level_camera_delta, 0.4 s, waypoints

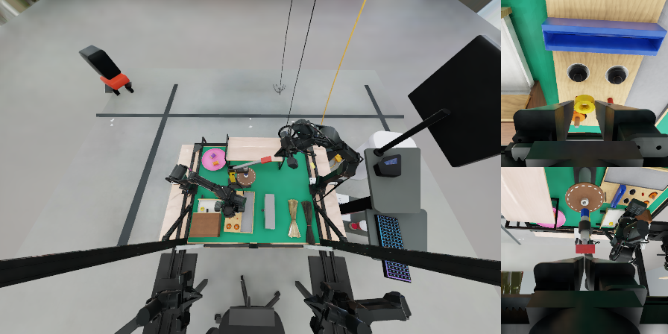R 131 627 346, -74 67 -7, 9 0 -100, 0. L -130 964 105, -1 91 -41, 100 0 -2, 25. Camera 1024, 0 91 41, 100 0 0

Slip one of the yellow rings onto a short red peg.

R500500500500500500500 L541506466499500499489
